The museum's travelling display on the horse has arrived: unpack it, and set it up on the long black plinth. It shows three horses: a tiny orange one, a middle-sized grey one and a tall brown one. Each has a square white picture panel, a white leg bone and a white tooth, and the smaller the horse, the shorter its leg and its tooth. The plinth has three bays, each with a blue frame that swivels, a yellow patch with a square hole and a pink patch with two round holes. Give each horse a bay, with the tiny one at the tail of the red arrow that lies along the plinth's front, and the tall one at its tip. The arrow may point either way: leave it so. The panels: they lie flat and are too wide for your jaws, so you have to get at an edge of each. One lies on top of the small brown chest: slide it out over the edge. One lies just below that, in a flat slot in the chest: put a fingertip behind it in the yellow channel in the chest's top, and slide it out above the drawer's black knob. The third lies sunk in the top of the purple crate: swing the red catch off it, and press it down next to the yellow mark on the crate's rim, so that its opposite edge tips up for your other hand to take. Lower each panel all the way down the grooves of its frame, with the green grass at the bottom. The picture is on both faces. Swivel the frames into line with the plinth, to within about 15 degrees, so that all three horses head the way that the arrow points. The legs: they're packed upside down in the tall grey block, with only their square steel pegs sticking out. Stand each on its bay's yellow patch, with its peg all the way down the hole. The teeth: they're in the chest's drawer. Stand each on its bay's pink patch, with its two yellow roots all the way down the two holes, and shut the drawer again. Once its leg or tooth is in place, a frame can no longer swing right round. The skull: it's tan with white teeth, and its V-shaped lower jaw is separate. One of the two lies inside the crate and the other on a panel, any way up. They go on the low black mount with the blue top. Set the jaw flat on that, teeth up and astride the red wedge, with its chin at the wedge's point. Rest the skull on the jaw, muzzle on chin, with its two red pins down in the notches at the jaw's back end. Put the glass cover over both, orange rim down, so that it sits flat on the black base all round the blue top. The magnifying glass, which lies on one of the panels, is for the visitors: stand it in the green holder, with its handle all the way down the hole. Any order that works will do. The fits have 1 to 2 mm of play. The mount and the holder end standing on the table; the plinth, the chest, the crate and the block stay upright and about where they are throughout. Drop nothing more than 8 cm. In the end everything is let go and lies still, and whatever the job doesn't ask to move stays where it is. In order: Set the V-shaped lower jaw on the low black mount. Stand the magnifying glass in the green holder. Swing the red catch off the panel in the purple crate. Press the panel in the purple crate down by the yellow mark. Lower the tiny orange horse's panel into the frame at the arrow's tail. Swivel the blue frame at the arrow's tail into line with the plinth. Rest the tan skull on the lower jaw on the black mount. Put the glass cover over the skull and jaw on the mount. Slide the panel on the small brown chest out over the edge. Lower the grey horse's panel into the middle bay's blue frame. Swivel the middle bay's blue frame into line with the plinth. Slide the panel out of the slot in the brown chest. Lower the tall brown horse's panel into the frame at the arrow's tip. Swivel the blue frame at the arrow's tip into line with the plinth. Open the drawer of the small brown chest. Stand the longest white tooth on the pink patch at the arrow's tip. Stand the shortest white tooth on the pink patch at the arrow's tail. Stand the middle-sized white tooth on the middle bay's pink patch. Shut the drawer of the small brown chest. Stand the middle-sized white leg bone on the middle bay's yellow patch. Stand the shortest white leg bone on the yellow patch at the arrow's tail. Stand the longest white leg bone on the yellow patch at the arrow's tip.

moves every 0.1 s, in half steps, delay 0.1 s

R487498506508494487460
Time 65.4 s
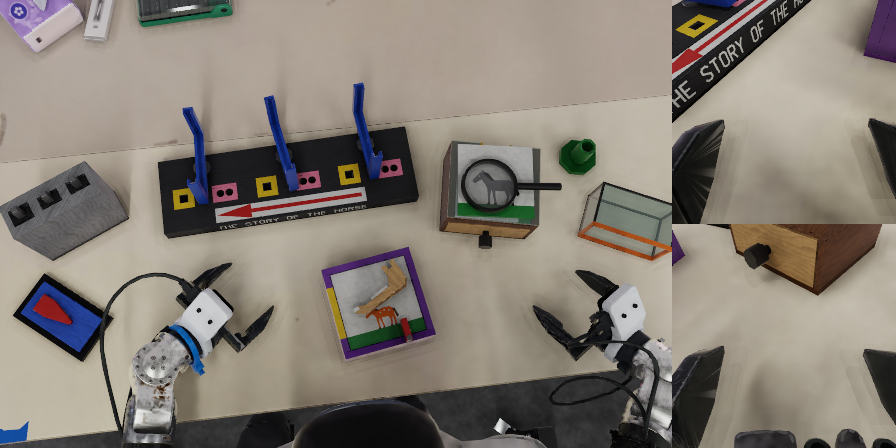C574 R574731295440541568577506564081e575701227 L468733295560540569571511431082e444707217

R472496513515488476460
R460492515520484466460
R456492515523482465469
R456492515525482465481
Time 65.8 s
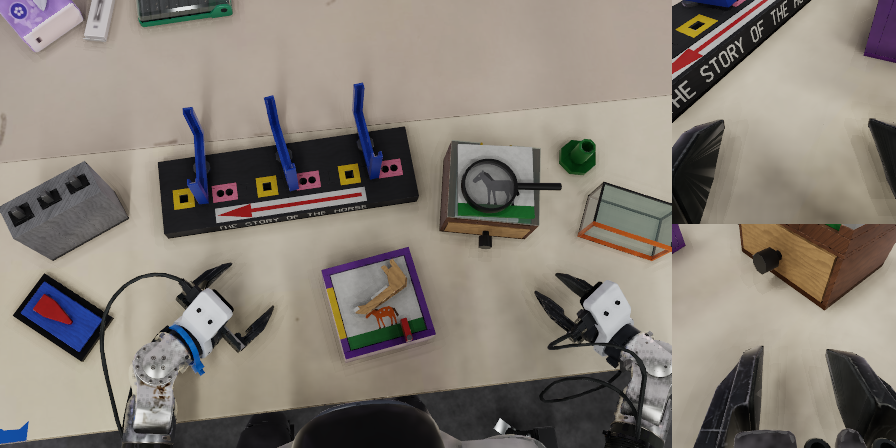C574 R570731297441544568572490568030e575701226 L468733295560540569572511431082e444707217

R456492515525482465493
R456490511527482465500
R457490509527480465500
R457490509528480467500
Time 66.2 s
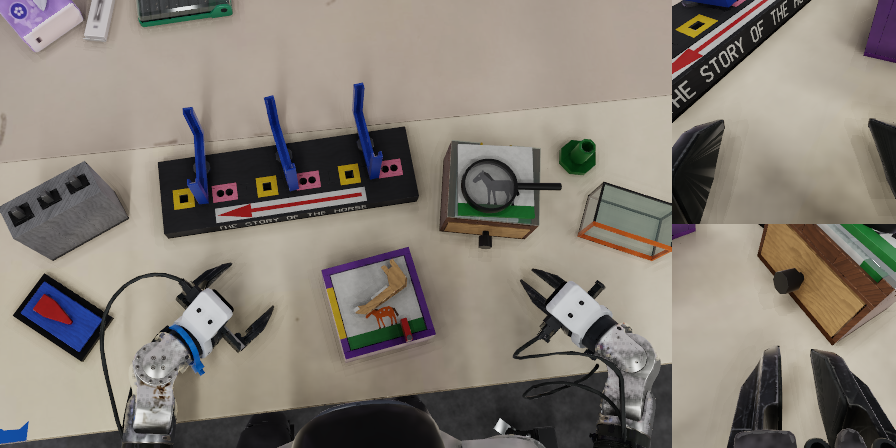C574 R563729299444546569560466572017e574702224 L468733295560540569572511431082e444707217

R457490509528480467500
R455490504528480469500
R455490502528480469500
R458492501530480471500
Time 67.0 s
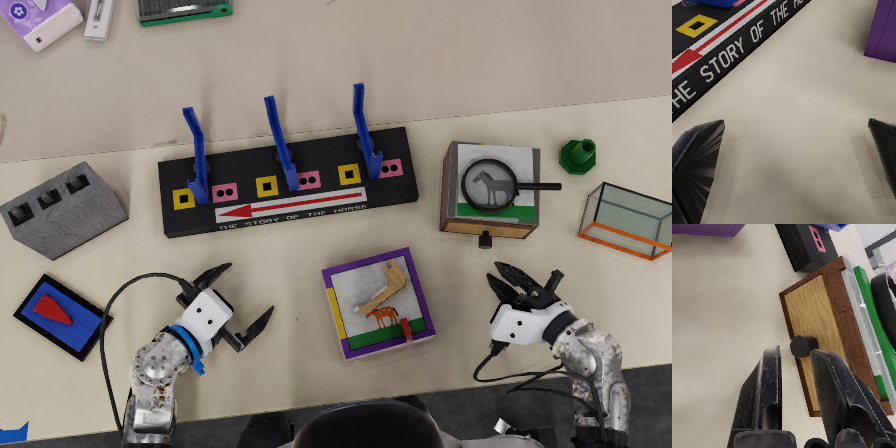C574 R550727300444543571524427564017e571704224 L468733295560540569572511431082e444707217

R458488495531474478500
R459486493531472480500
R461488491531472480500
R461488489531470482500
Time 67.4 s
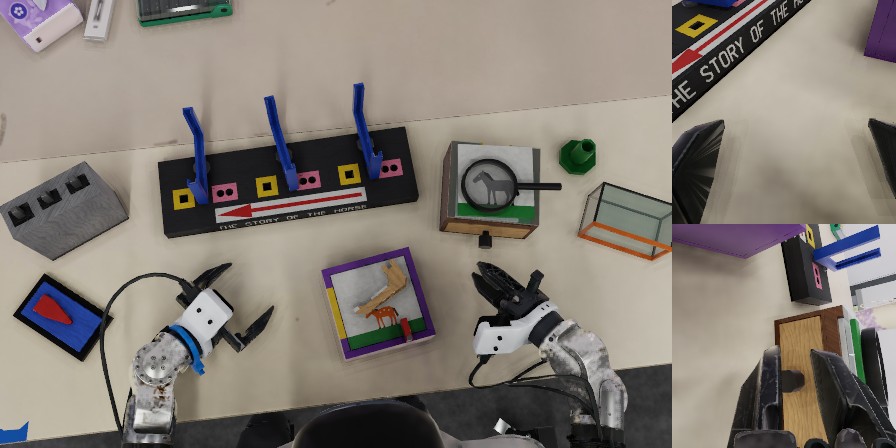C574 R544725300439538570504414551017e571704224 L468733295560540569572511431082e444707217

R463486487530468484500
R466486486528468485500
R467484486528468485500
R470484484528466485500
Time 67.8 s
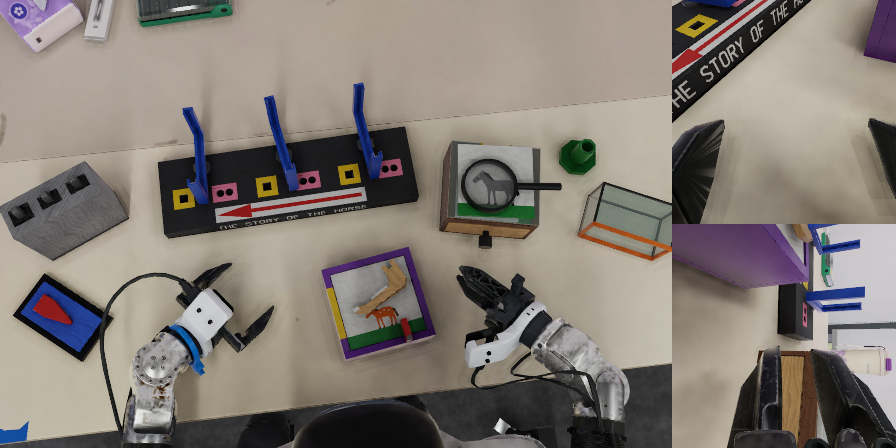C574 R538723298430533564487407534017e571705227 L468733295560540569572511431082e444707217

R472484484526464485500
R472484482524464487500
R472482480524464489500
R472482478523464491500
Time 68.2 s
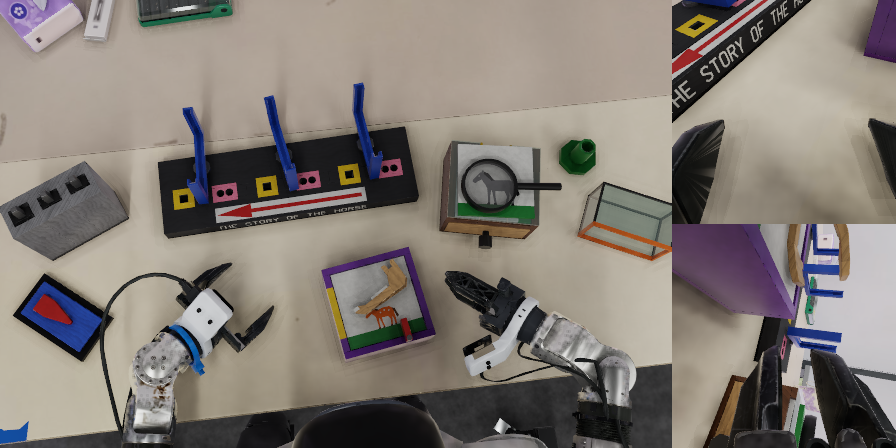C574 R534720296421530553474405515017e573704231 L468733295560540569572511431082e444707217

R474480479521462491500
R474482479519460490500
R472484478517460490500
R482492484511474495500e516482518
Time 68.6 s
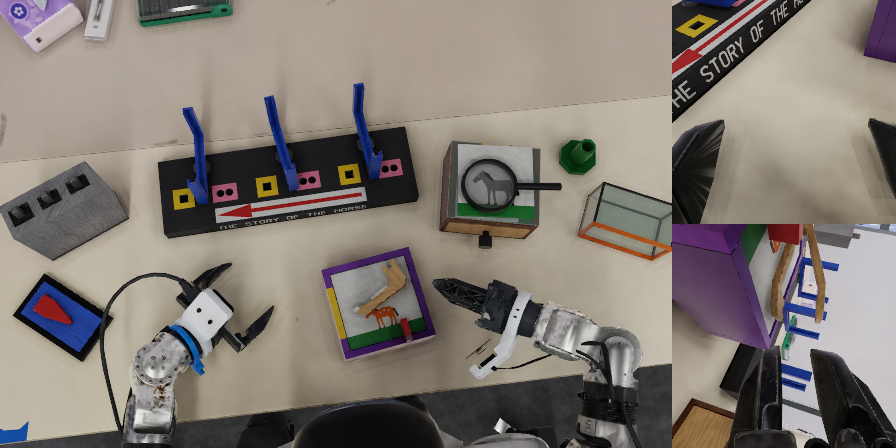C574 R529716292412529538466406494017e574703237 L468733295560540569572511431082e444707217

R482496482507476495500e518476514
R480496485507478495500
R473492487508476497500
R481494488506482499500
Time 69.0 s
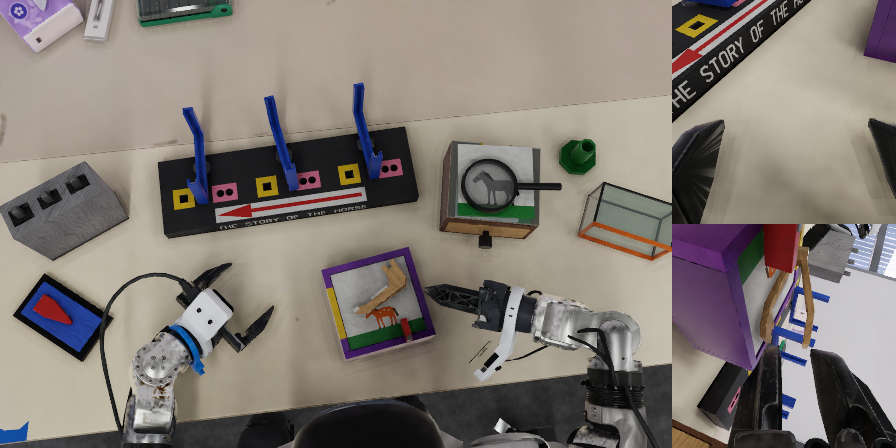C574 R527715290409531526464408484017e577700240 L468733295560540569572511431082e444707217

R485498488506482497500e514478514
R483496490506482497500e518472516
R481498494507480495500
R477494493506480499500
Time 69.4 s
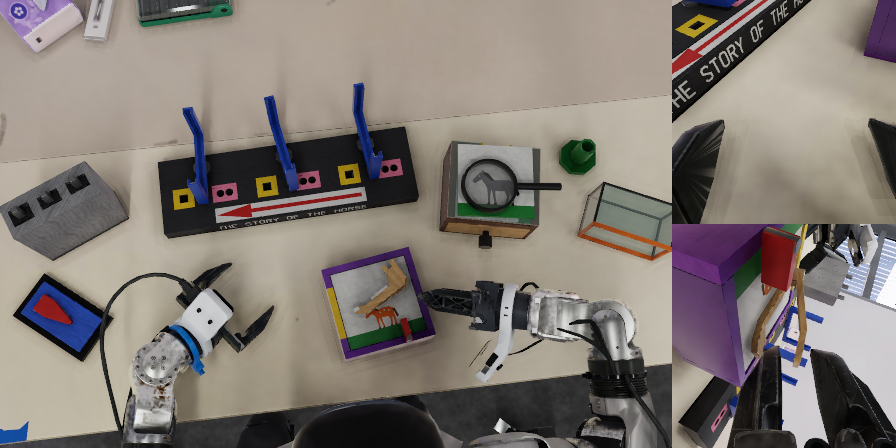C574 R524715288407534517463410477017e578697243 L468733295560540569572511431082e444707217

R486496496504486499500
R495500495502492500500e507486507
Re508486501
hold
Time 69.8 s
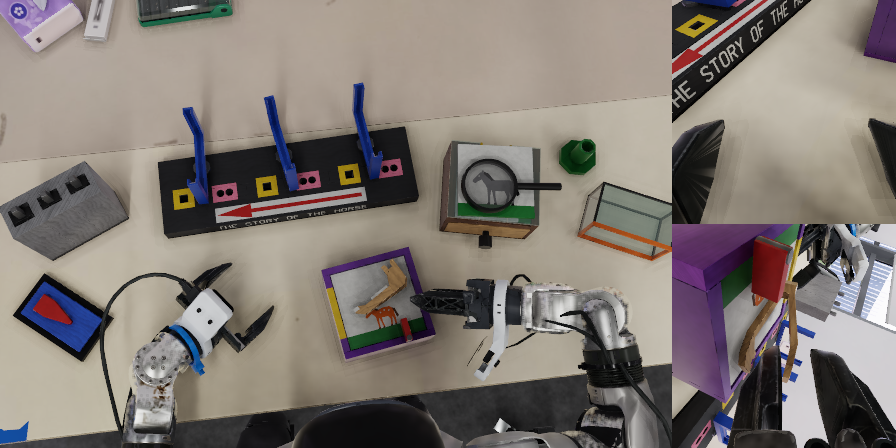C574 R522715287407534511464411472017e579696246 L468733295560540569572511431082e444707217

R494494501
R498496502
R498496502
R498496502
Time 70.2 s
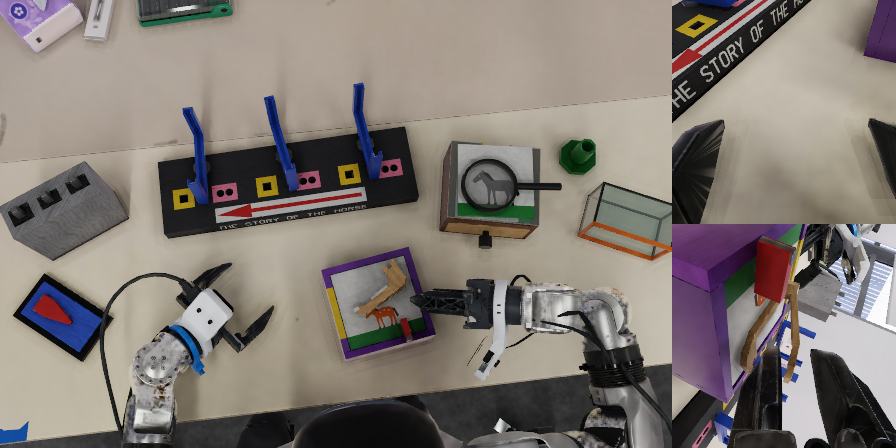C574 R522715287407534511464411472017e579695246 L468733295560540569572511431082e444707217

hold
hold
hold
R484504502
R469508504500500498500
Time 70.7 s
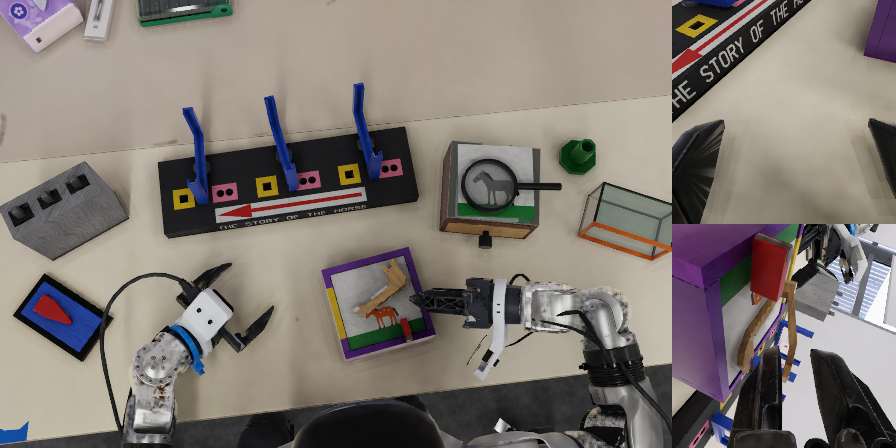C574 R522714288406534511465411472017e579696246 L468733295560540569571511431082e444707217

R461510505
R469508502
R476508501
R480508500
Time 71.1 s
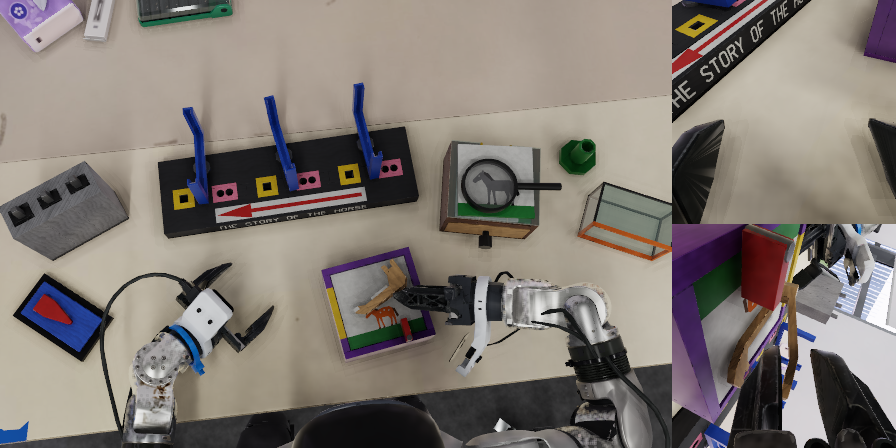C574 R517716289407534511464411471017e577697248 L468733295560540569571511431082e444707217

R480506500
R482506500
R482506500
R482506500
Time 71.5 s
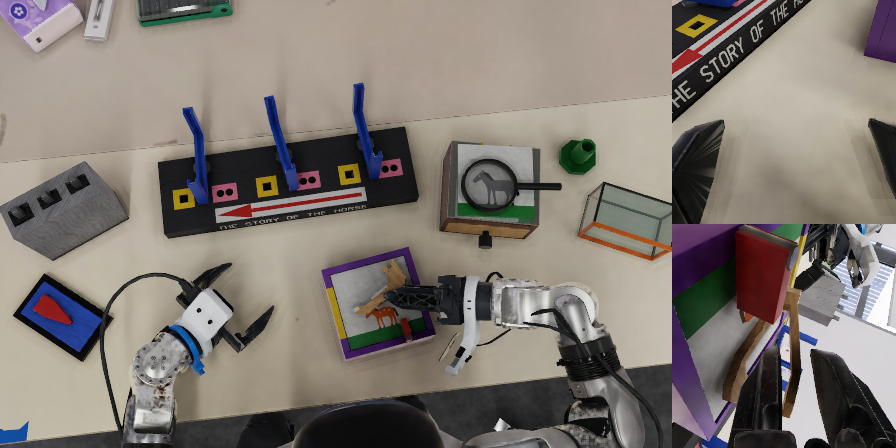C574 R514717289407534511464411472017e576699249 L468733295560540569571511431082e444707217

R486504500
R490502501
R494502499
R496500498500500500482
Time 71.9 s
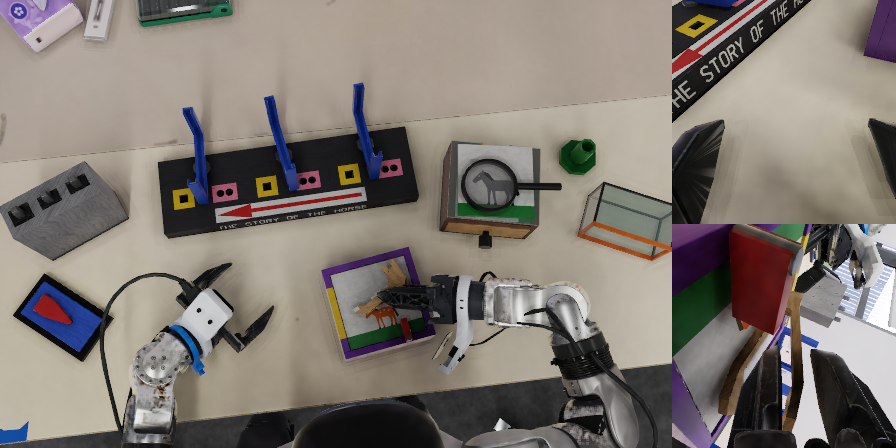C574 R512718289407535511464411472017e575700249 L468733295560540569571511431082e444707217

R498500498500500500482
R498500498500500500493
R500502498500500500494
R500502498500500500494
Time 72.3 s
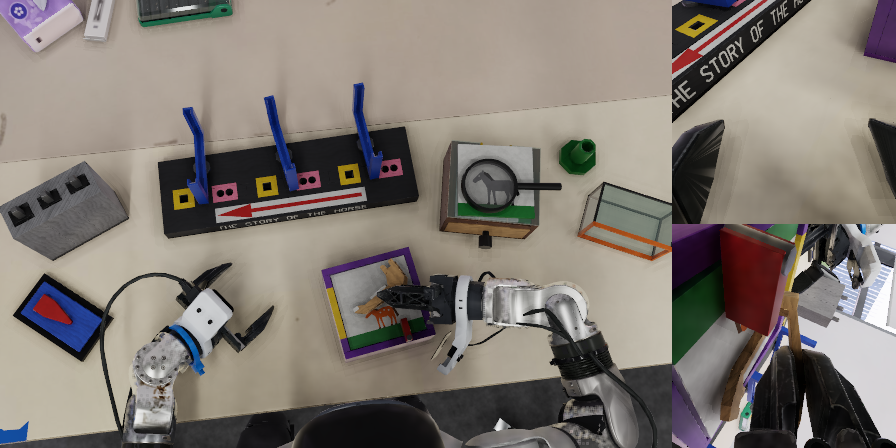C574 R512717289407534511464411471006e575700249 L468733295560540569571511431082e444707217

hold
hold
hold
hold
R500474500 L509480507494504485479
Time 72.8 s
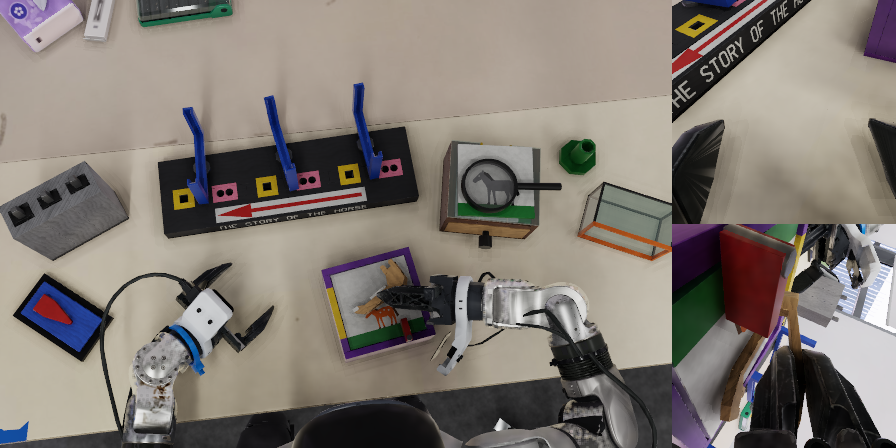C574 R511717289407534511464411471006e575700249 L468733295560540569571511431082e444708217

R500446500 L516460514490506470479
R484428514513496506494 L522442519485508460487
R466422530528490518494 L524438517483510458500
R461436537536486521494 L524436515481510457500
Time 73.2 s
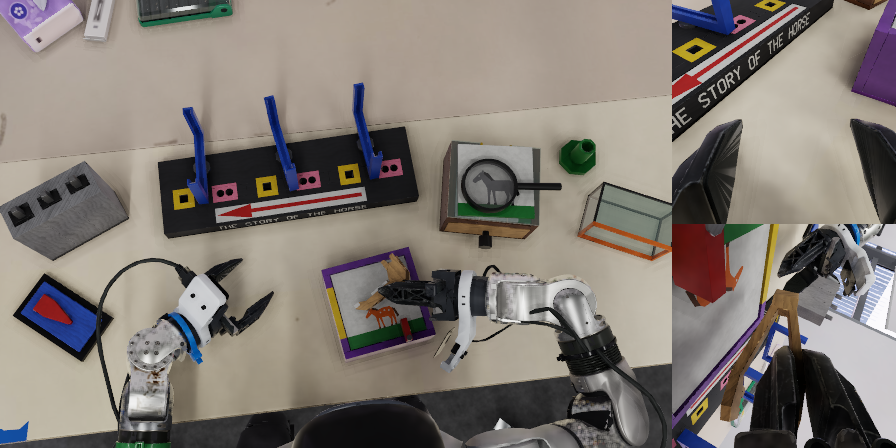C574 R510710290406534511465413466006e576697252 L471727298569534564569496428061e443708222

R469450536536484519494 L526436515479510457500
R475456535536482519494 L526434515477510459500
R478456533536480519494 L528434516477510459500
R480456532536480519494 L529432514475510461500
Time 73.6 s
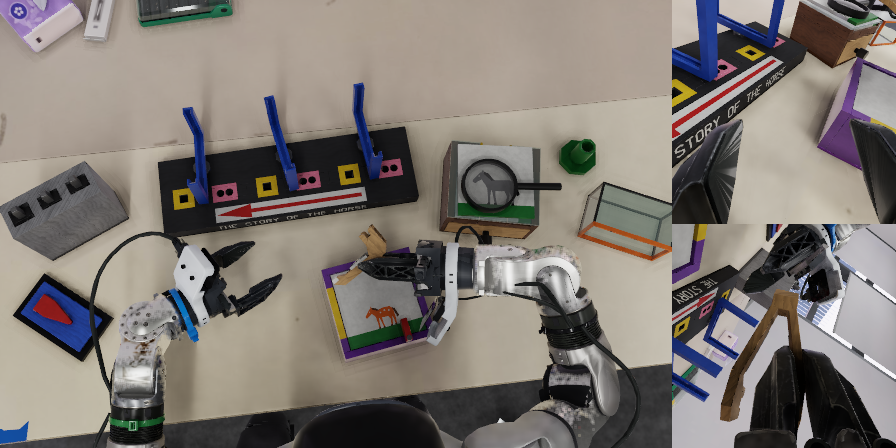C574 R504700296402519506481419444006e570699260 L476716301579523557561472426060e442707230

R482456530534480518494 L531430514473510460500
R483458526534478518494 L530430516473510460500
R483460524536478519494 L530432516471510460500
R488474515525486511494e505468523 L535436512472512464500
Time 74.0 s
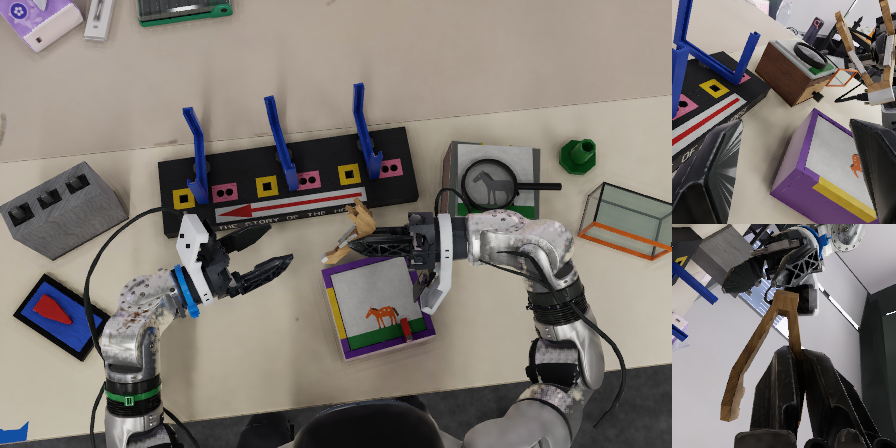C574 R501692301400508496498431428006e567697267 L481703304586512549548449428060e442706240

R495488507511494505494e513472510 L537444509473512470500
R498492502 L533456506479512475500
R494488499501498506494 L528466503482512482500
R498486502 L524472503488510486500
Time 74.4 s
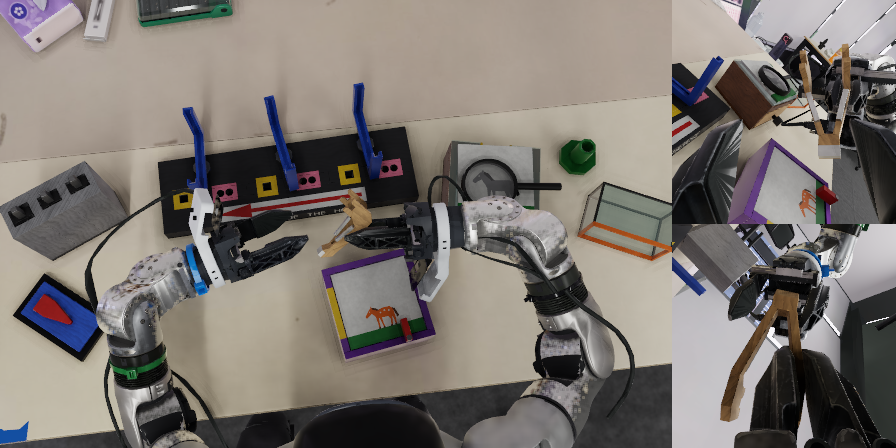C574 R500692302401506492502436423006e568693269 L487694306590503543534433434060e445705249

R500486504e510482503 L522474503489508489500
R500490502e512478503 L518476500491506491500e496488514
R500496502 L516478500493506491500e489486509
L516478498495508491500
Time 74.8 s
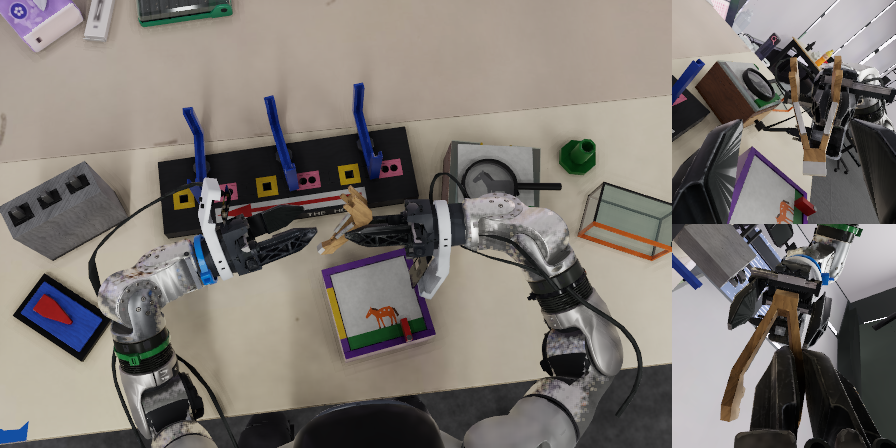C574 R500690302400505492503437422006e569691269 L490691307592501540528427438060e447704253

L518478500497508490500
L514478502497506492500
L514482502497506494500
Re508486501 L510486499499504496500e489488505
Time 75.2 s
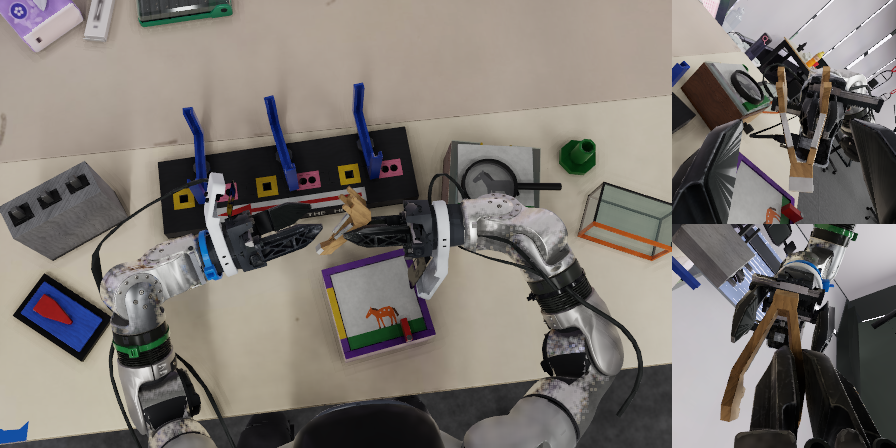C574 R499690302400505492503437423006e569691269 L492689307593499537523424439060e446703254

Re508486501 L504490499e486490500
L504490499
L506492499
L502492500
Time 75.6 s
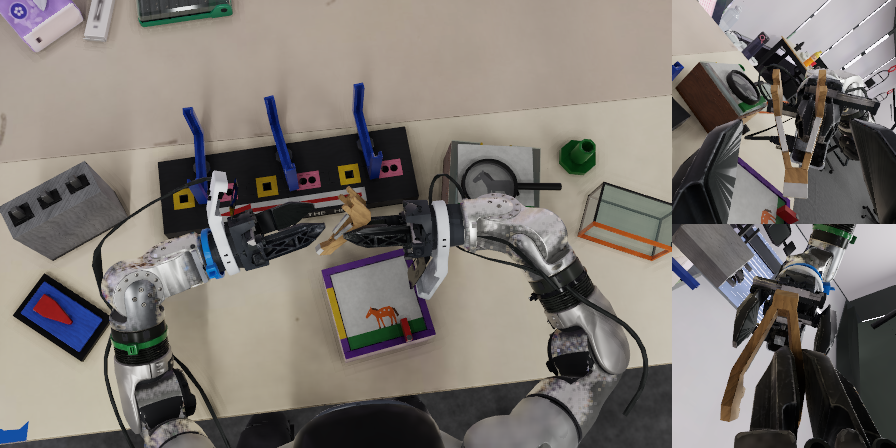C574 R499690302400505492504437423006e570689269 L493688307593498537522424439060e445702254

L502494500
L502494500
hold
hold
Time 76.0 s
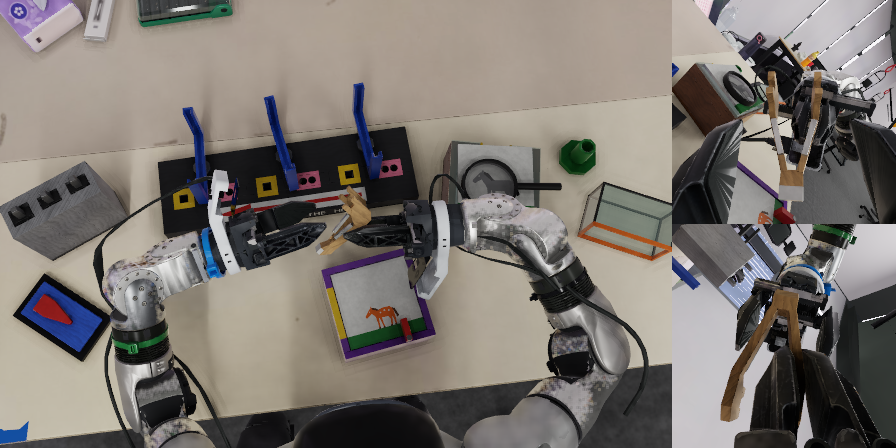C574 R499690302400505492503437423006e570689269 L493688307593497536521424439060e445702254

hold
hold
L515500508502504498500
L527502513503506494500
L532506516503506494500
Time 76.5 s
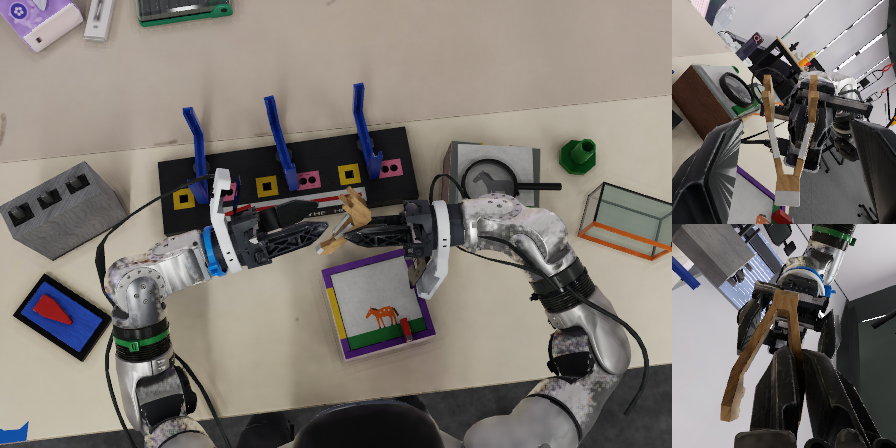C574 R499690302400505492503437423006e570689269 L495687308594496535519424438060e446702255

L525508513
L521504511
L519502508
L519502508
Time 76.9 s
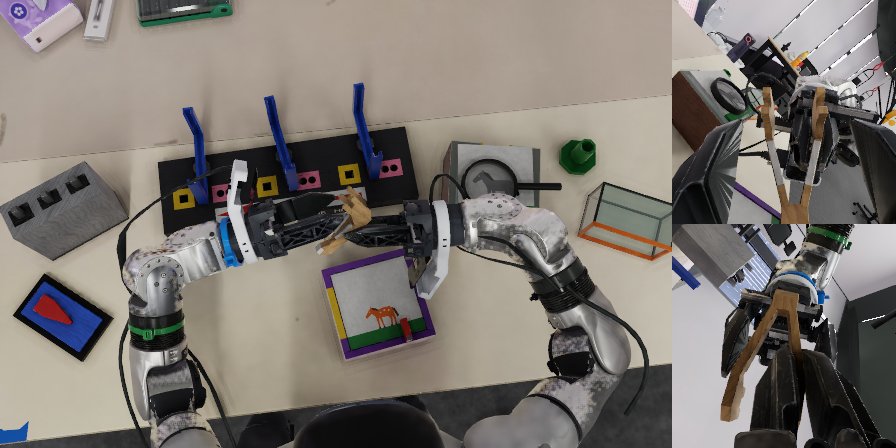C574 R500690302400505492503437423006e570689269 L499687310594493532516424437060e448702257

L517502508
L517502506
L517502506
L513502506
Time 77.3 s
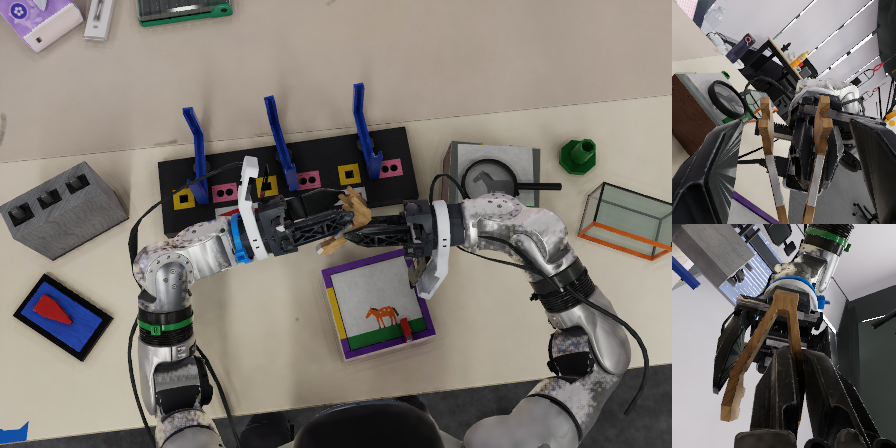C574 R500690302400505492503437423006e570689269 L502687311594493532516424437060e450702258

L508502503
L504504502
L504504502502500500460
L502504500502500500460
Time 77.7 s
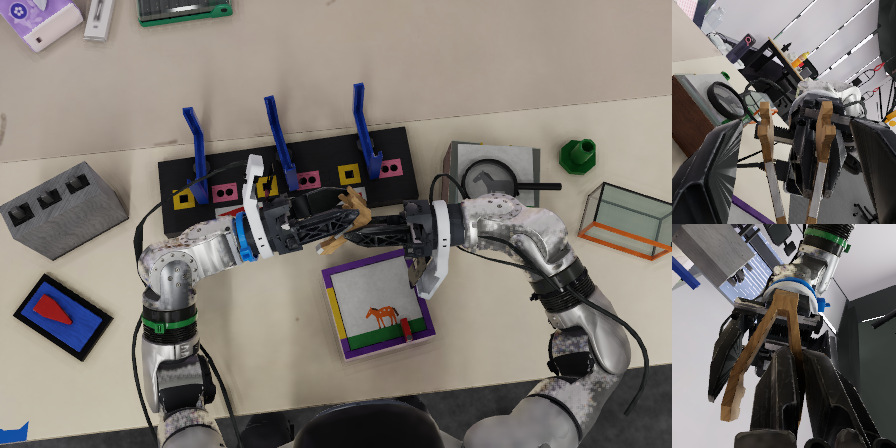C574 R500690302400505492503437423006e570689269 L503687311594493533516424437054e451702259

L502502500502500500460
L502502500500500500463
L502502500500500500463
L502502498500500500463
